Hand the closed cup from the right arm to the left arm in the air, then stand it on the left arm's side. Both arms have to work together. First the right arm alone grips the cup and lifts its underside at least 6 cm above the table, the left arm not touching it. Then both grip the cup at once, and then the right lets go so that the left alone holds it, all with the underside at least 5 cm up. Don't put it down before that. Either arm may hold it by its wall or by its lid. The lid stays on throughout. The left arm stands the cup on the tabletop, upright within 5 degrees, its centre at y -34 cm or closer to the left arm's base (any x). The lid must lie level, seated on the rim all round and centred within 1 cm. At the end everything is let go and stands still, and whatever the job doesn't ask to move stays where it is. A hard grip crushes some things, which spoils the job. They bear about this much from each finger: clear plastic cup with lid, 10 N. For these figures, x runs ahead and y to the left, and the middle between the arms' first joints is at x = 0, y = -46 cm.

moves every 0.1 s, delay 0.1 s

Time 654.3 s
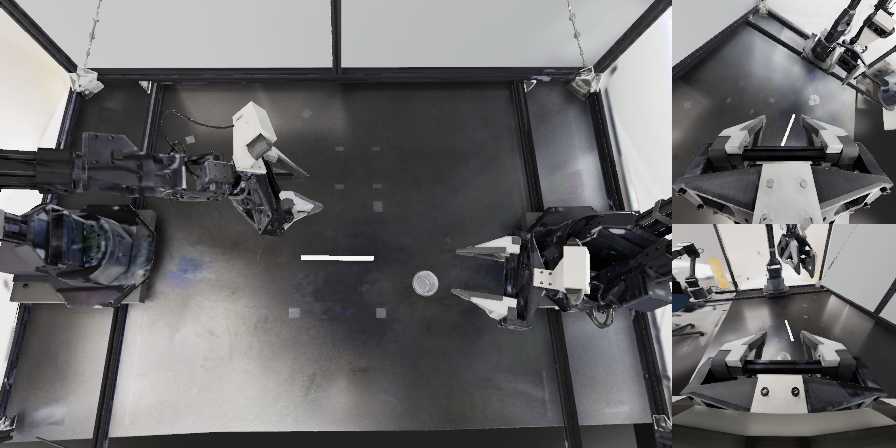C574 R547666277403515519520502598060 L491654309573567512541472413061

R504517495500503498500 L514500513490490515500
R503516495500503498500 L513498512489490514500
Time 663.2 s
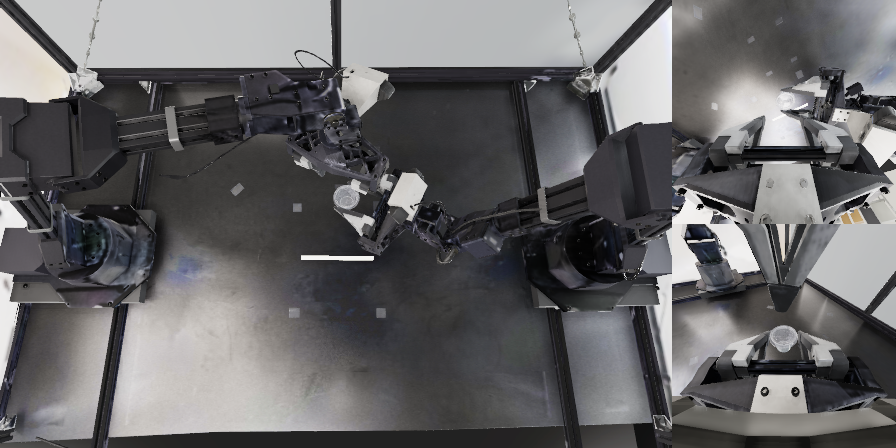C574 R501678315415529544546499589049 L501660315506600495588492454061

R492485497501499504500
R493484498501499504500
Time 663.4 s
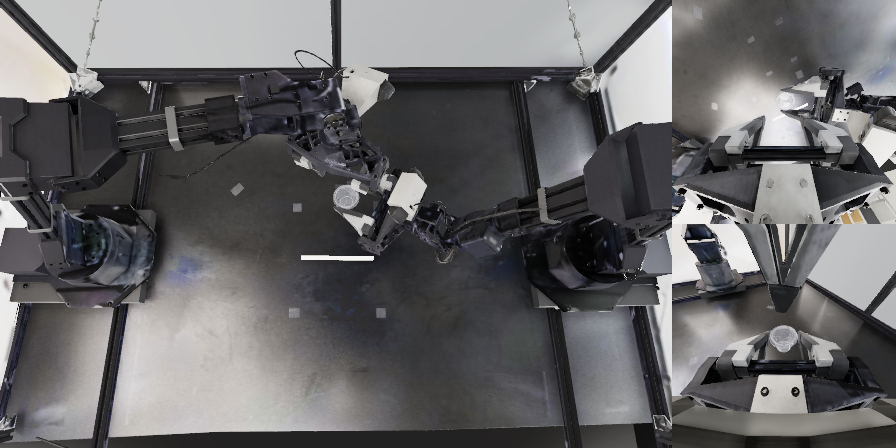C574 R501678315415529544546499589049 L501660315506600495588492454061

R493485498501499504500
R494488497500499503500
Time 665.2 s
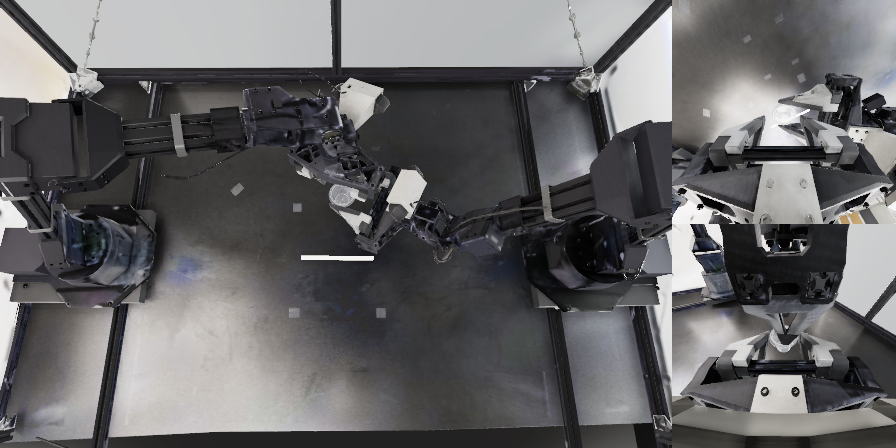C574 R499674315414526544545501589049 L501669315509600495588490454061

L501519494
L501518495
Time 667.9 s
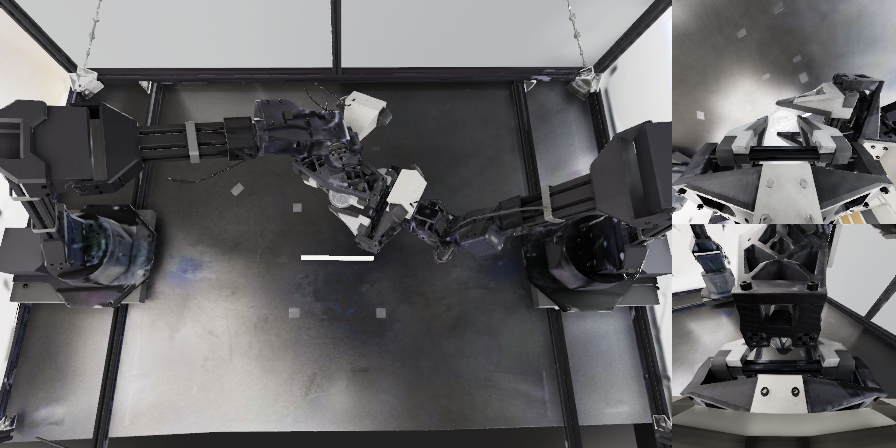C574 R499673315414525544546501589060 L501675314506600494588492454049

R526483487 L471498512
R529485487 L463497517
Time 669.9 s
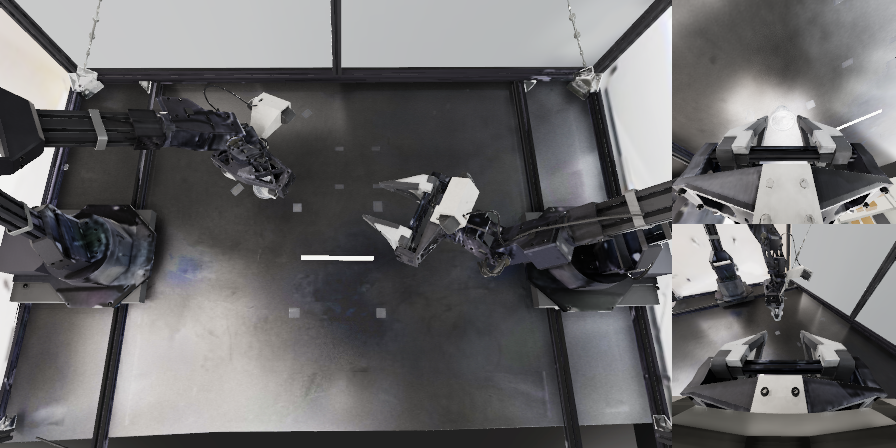C574 R514662307414525544545501589060 L463691324508600496588491453049

L492514500
L493511500
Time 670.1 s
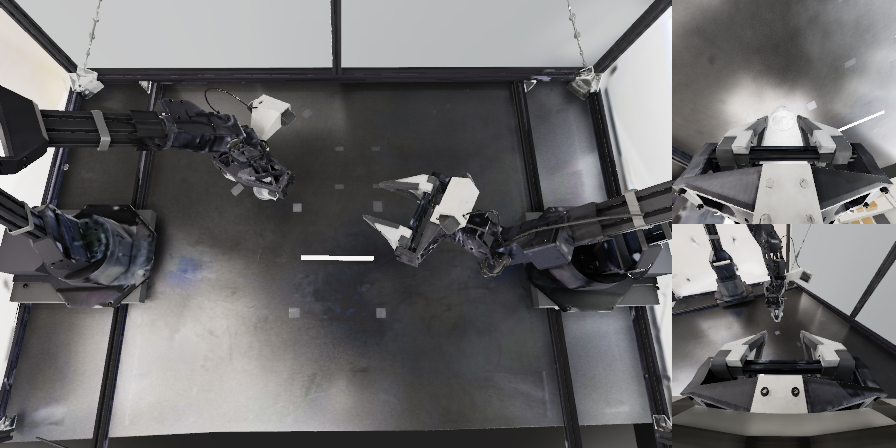C574 R514662307414525544545501589060 L463693324508600496588491453049

L493509500
L493508500
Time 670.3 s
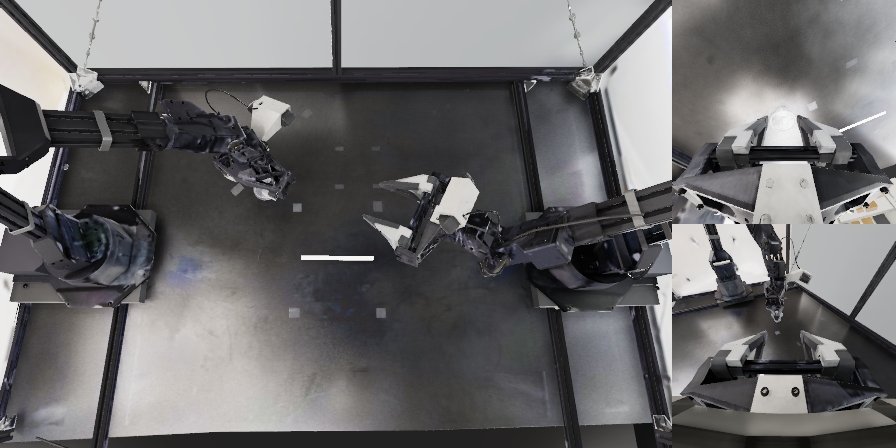C574 R514662307414525544545501589060 L463693324508600495588491453049

L493508500
L493508500
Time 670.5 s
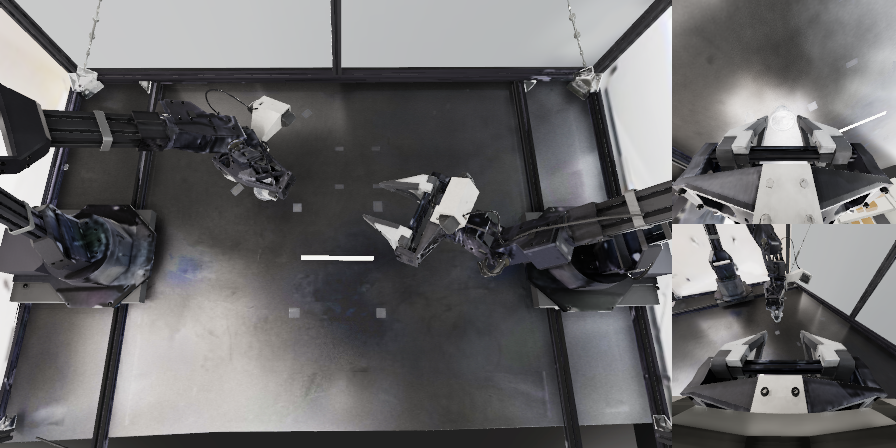C574 R514662307414525544546501589060 L462693324508600495588491453049

L495505501
L497502500
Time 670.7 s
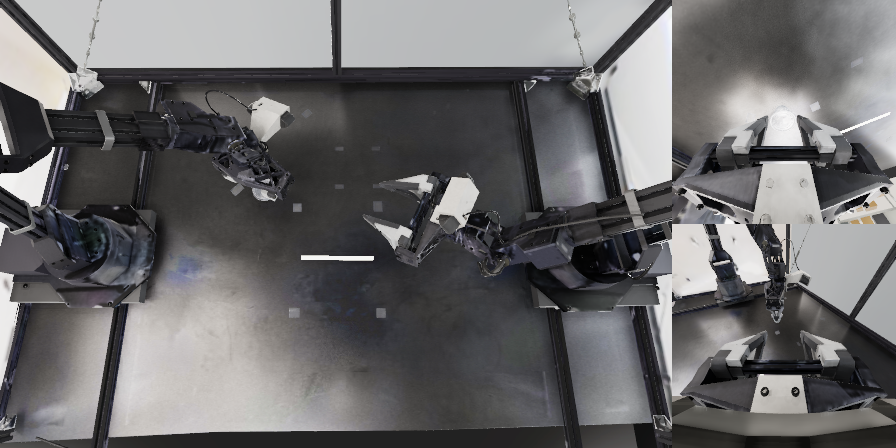C574 R514662307414525544546501589060 L461694324507600495588491454049

hold
hold
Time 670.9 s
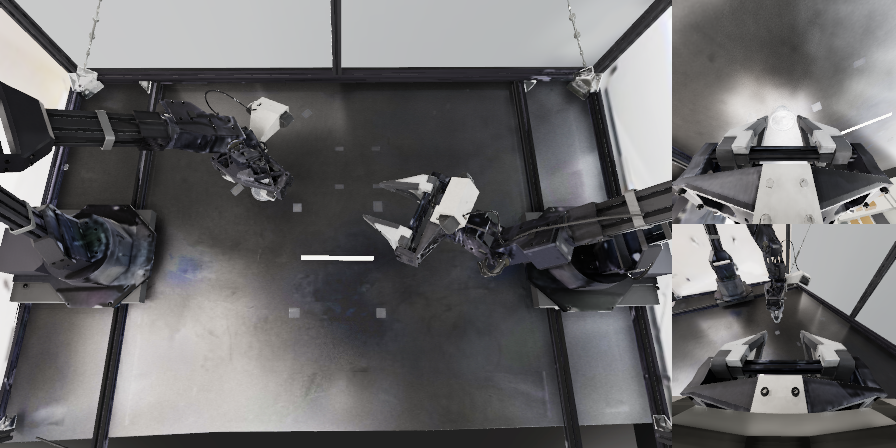C574 R514662307414525544546501589060 L461695324507600495588491454049

hold
hold
L500501500500500500511
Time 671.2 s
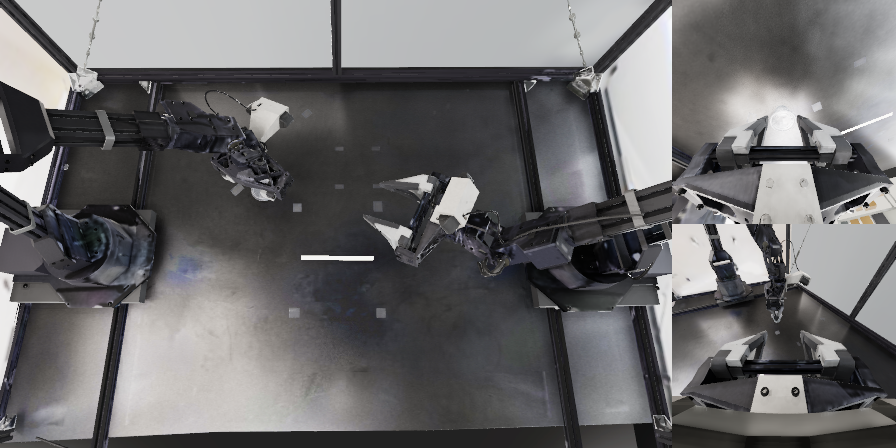C574 R514662307414525544545501589060 L461695324507600494588492454049

L499501500500500500511
L500500500500500500508
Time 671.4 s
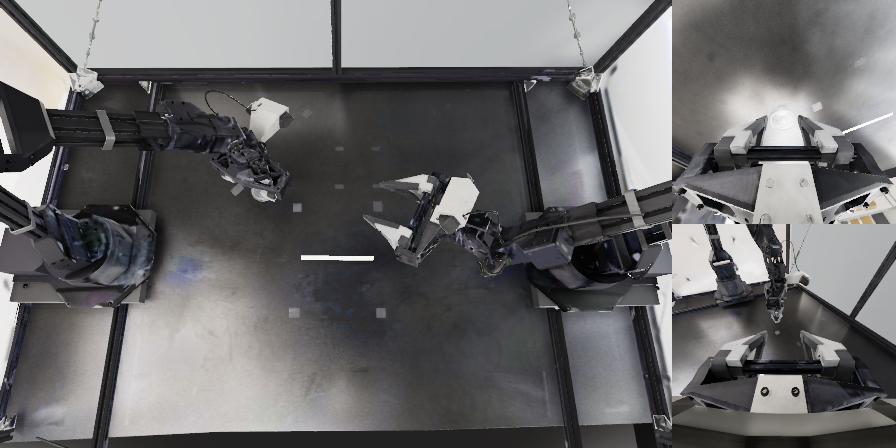C574 R514662307414525544545501589060 L461695324506600494588492454059

hold
hold
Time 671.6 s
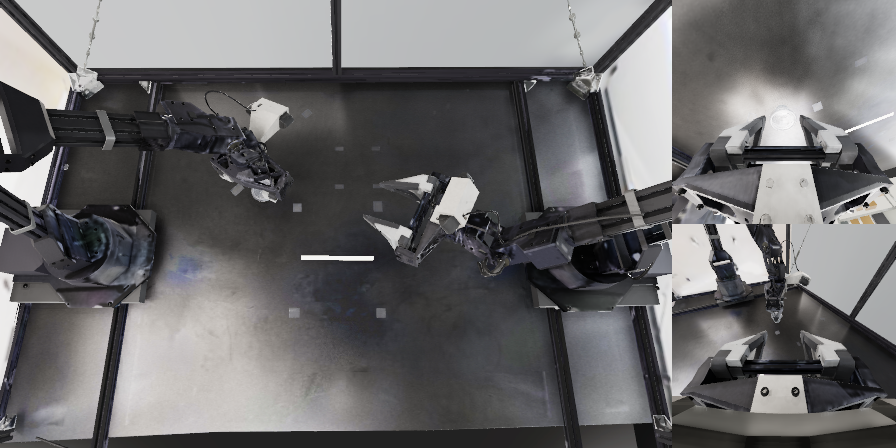C574 R514662307414525544545501589060 L461695324506600494588492454060

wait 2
L500489500
L498478501
L499459503
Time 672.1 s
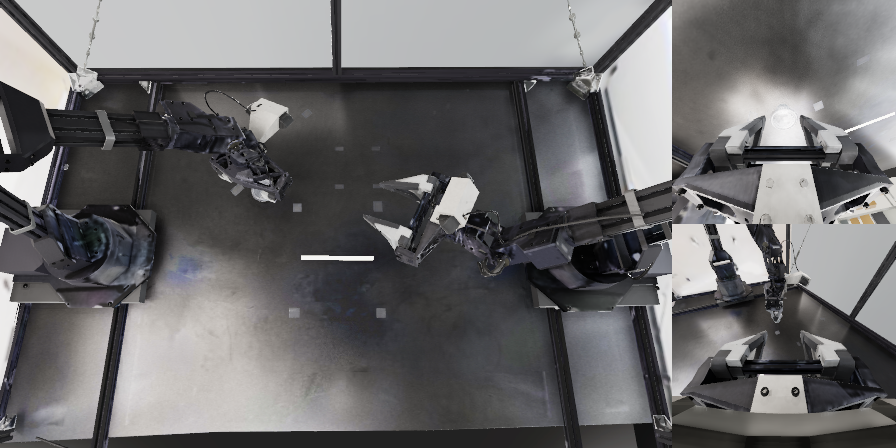C574 R514662307414525544545501589060 L459694324504600493588493454060

L501445505
L502457505501500497500
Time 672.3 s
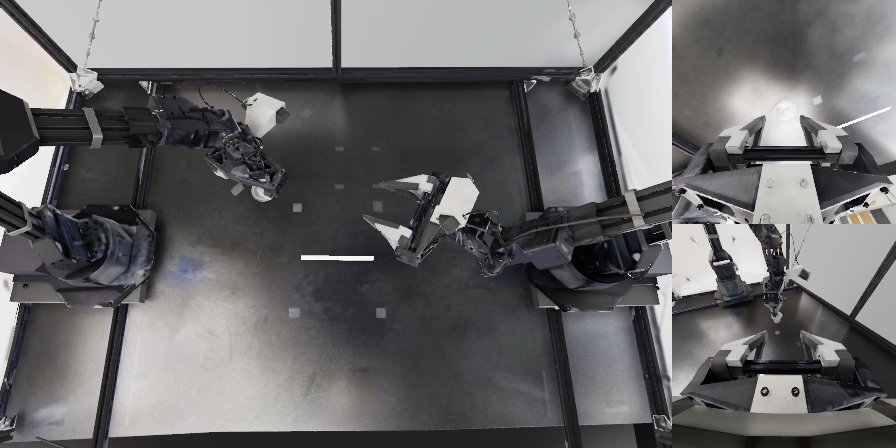C574 R514662307414525544545501589060 L459686324505600493588493454060

L503476504
L504489503
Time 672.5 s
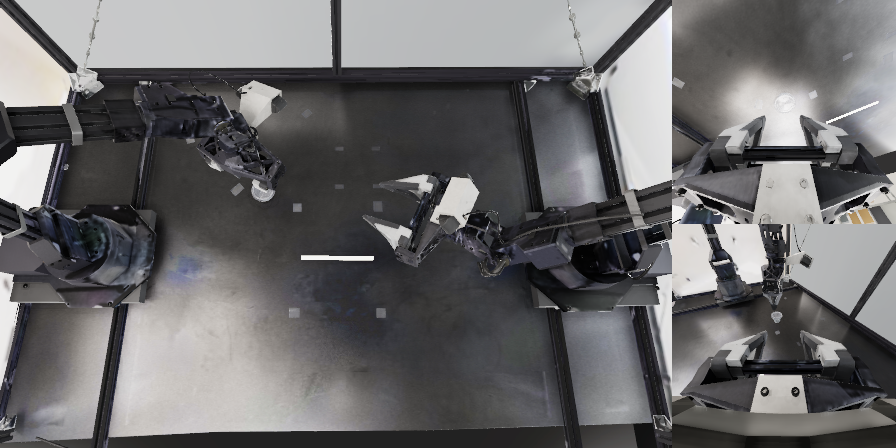C574 R514662307414525544545501589060 L458682324505600493588492454060

L505491503
L506492502502500497500
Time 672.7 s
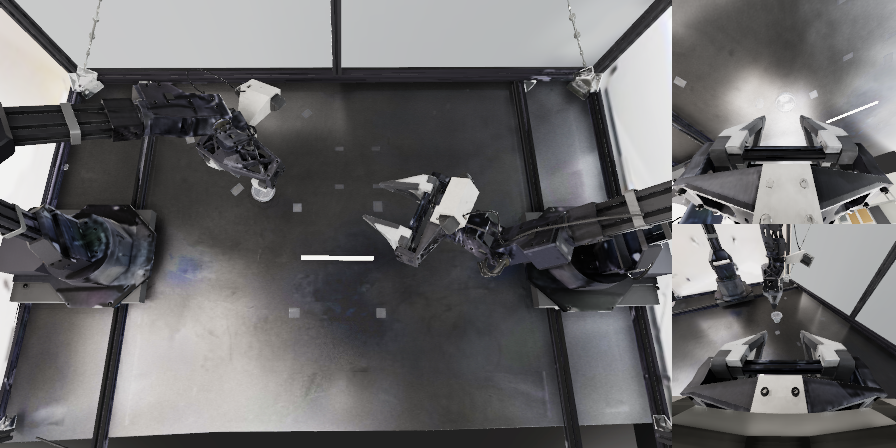C574 R514662307414525544545501589060 L458681325505600493588492454060

L504495502
L503497501
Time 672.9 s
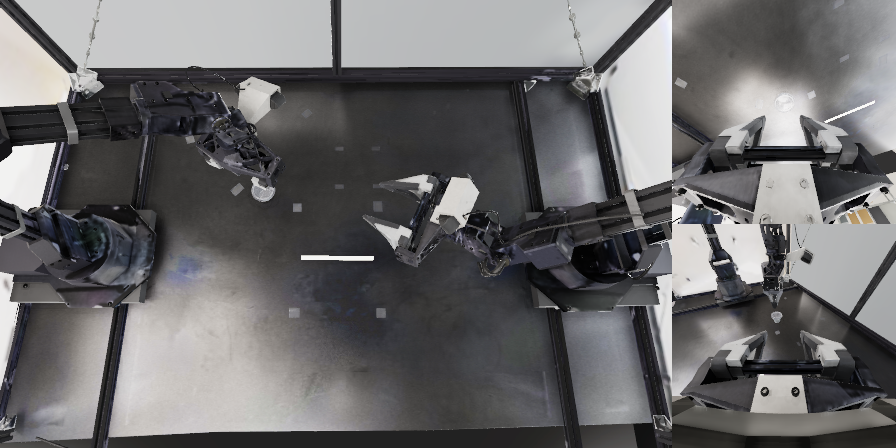C574 R514662307414525544545501589060 L459680325506600493588492454060

L502498500
L501498500
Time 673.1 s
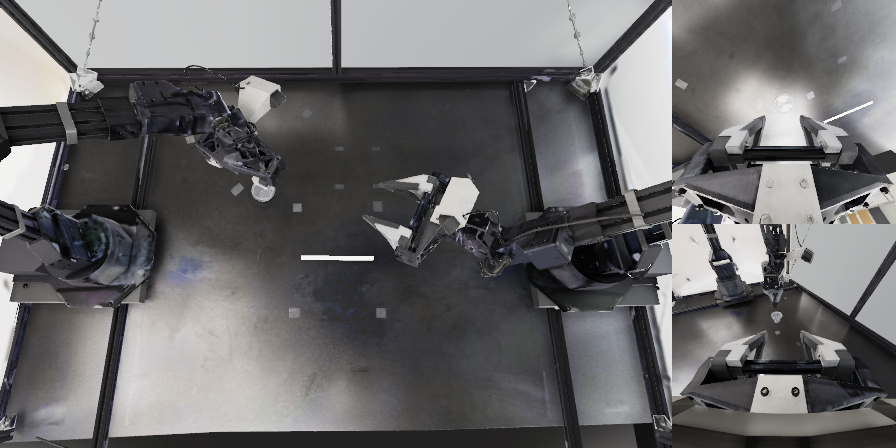C574 R514662307414525544545501589060 L459680325507600494588491454060

hold
hold
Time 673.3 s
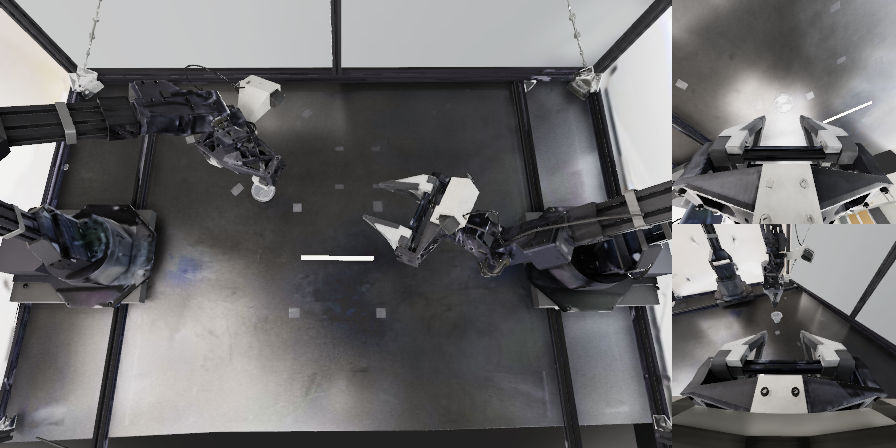C574 R514662307414525544545501589060 L459680325507600494588491454060

hold
hold
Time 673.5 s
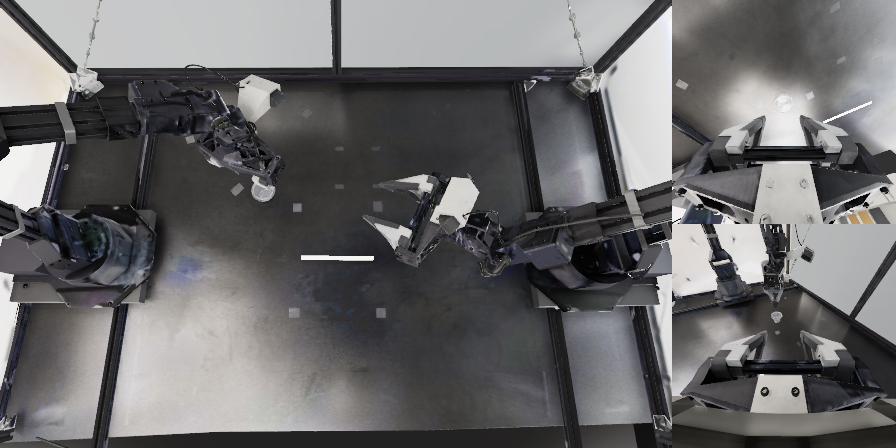C574 R514662307414525544545501589060 L459680325507600494588491454060

hold
hold
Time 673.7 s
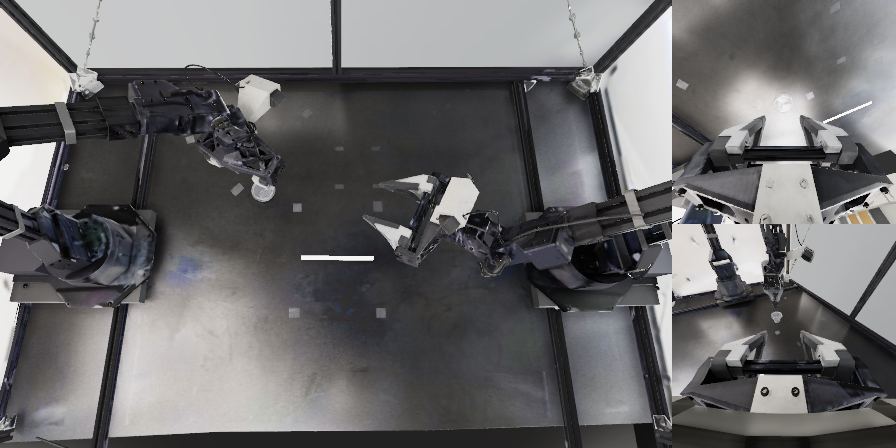C574 R514662307414525544545501589060 L459680325507600494588491454060

hold
hold
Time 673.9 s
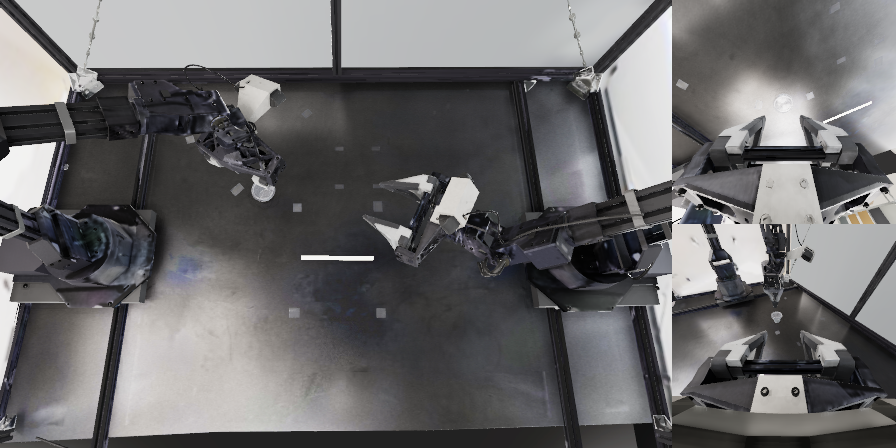C574 R514662307414525544545501589060 L459680325507600494588491454060

hold
hold
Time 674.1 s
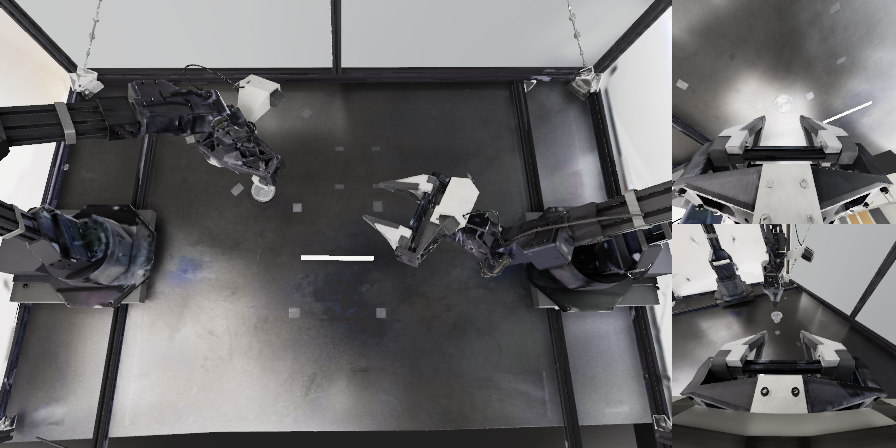C574 R514662307414525544545501589060 L459680325507600494588491454060

hold
hold
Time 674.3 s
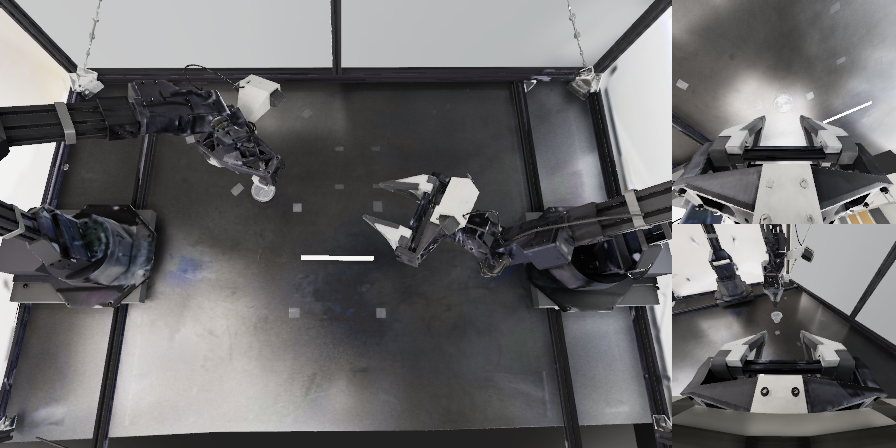C574 R514662307414525544545501589060 L459680325507600494588491454060

done
